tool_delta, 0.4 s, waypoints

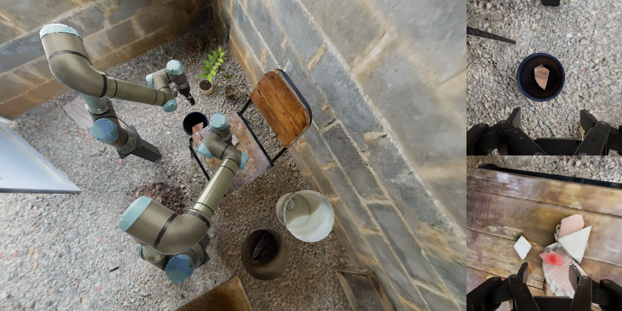R -36 1114 270, 10 99 -11, -66 15 73, 62. L -300 1201 604, 1 100 -8, -62 7 78, 86. Camera 1620, -1 98 19, 100 1 0

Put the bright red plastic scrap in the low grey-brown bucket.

R508506543488508499501 L500500500500500500501
